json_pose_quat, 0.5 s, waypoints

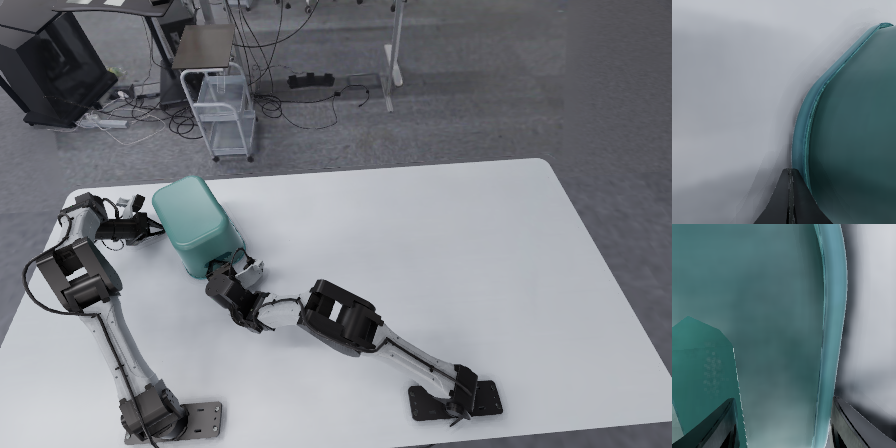R 363 254 30, 79 52 -33, -28 -18 -94, 48. L 519 441 13, 39 -63 -67, -4 -74 67, 0. Camera -93 -49 889, 56 -3 -83, -7 -100 -1
{"right": {"position": [0.363, 0.254, 0.030], "rotation": [0.508, -0.717, 0.390, -0.274], "gripper": 0.048}, "left": {"position": [0.519, 0.441, 0.013], "rotation": [0.355, 0.913, 0.051, 0.193], "gripper": 0.000}}

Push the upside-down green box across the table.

{"right": {"position": [0.367, 0.246, 0.032], "rotation": [0.503, -0.726, 0.384, -0.271]}, "left": {"position": [0.511, 0.432, 0.000], "rotation": [0.337, 0.926, 0.045, 0.165]}}
